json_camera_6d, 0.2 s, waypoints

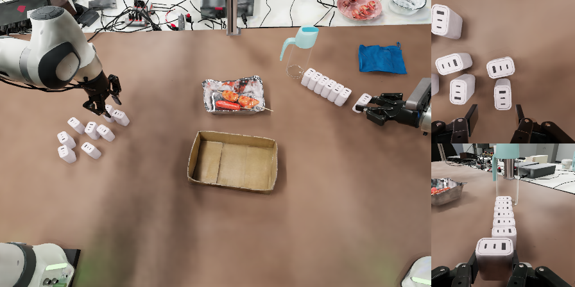R 498 -135 856, -64 -33 70, 68 -66 32, 44. L -348 -119 857, 5 47 88, 45 -80 40, 54. Camera 782, -5 -46 -89
{"right": {"position": [0.498, -0.135, 0.856], "rotation": [-0.355, -0.678, -0.644, 0.683, -0.658, 0.317], "gripper": 0.044}, "left": {"position": [-0.348, -0.119, 0.857], "rotation": [-0.890, -0.377, 0.256, 0.453, -0.795, 0.403], "gripper": 0.054}}

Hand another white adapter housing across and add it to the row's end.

{"right": {"position": [0.504, -0.139, 0.871], "rotation": [-0.364, -0.675, -0.643, 0.683, -0.662, 0.308], "gripper": 0.004}, "left": {"position": [-0.347, -0.125, 0.868], "rotation": [-0.908, -0.341, 0.244, 0.415, -0.818, 0.398], "gripper": 0.053}}
